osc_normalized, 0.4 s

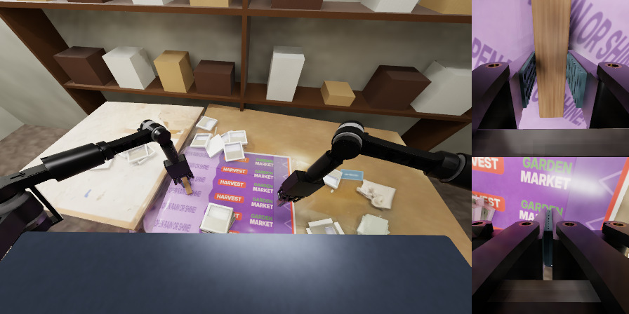R 363 -178 149, 0 24 -97, 1 -97 -24, 0. L 516 265 17, -1 0 -100, 45 -89 0, 27. Base. Camera 110 -2 773, 61 1 -79, 1 -100 0

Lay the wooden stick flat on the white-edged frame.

[0.000, 0.000, 0.000, 0.000, 0.000, 0.000, 1.00, 0.015, 0.001, 0.264, -0.001, -0.007, -0.001, 1.00, 0.000, 0.000, 0.000]
